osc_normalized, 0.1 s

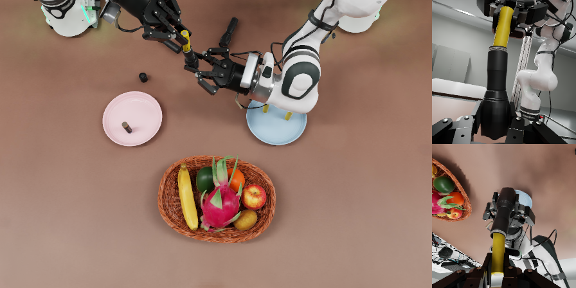R 361 -54 397, 20 66 -72, -95 30 1, 18. L 349 -47 274, -25 -94 25, -94 30 18, 37. Camera 856 33 1050, -33 -2 -94, 0 100 -2

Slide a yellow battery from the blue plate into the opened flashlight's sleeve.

[0.002, -0.001, -0.008, 0.000, 0.000, 0.000, 1.00, 0.000, 0.004, 0.001, -0.001, 0.002, -0.004, 1.00]
